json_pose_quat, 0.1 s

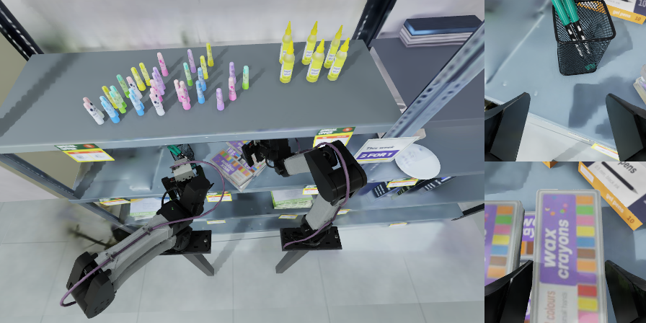R 354 -27 70, 65 64 -41, 71 -71 0, 80. L 216 222 95, 89 35 -28, 37 -93 0, 86. Camera -199 15 880, 52 -1 -85, -3 -100 -1
{"right": {"position": [0.354, -0.027, 0.070], "rotation": [0.206, -0.776, -0.322, -0.502], "gripper": 0.080}, "left": {"position": [0.216, 0.222, 0.095], "rotation": [0.112, -0.785, -0.150, -0.590], "gripper": 0.086}}

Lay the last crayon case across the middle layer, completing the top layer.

{"right": {"position": [0.348, -0.030, 0.059], "rotation": [0.203, -0.786, -0.319, -0.489], "gripper": 0.065}, "left": {"rotation": [0.113, -0.785, -0.150, -0.590], "gripper": 0.087}}
